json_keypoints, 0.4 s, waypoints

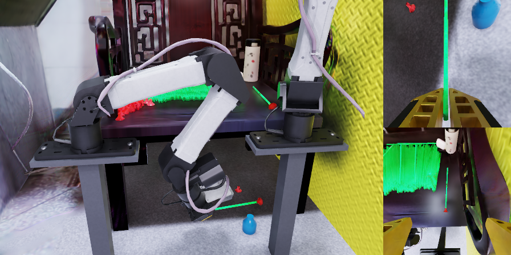R 274 -278 657, 50 -1 -87, -3 -100 -1, 94. L 107 -40 80, 45 -35 -82, -89 -28 -36, 5. Camera -581 75 638, 92 -10 -39, -11 -99 0
{"right": {"points": [214.1, -277.0, 760.6, 275.7, -221.0, 657.0, 272.6, -335.0, 656.3]}, "left": {"points": [53.7, 2.7, 179.1, 96.2, -43.0, 75.9, 118.0, -36.2, 84.7]}}

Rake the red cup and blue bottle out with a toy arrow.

{"right": {"points": [214.1, -276.9, 760.7, 275.8, -221.0, 657.2, 272.7, -334.9, 656.5]}, "left": {"points": [29.2, -3.6, 239.3, 70.0, -48.2, 135.2, 87.2, -39.2, 140.0]}}
